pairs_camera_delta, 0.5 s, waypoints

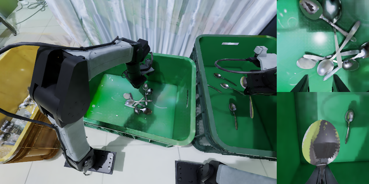R 376 -2 384, 14 32 94, 99 4 -16, 5. L -10 -37 595, 8 44 89, 60 69 -40, 28. Camera 653, -6 -47 -88

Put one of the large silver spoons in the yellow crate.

R: position x=+3 y=-3 z=-4 rotation rx=+2.2 ry=+1.2 rz=+0.8 grip=-5 | L: position x=-3 y=+8 z=+1 rotation rx=-1.4 ry=-0.5 rz=+1.2
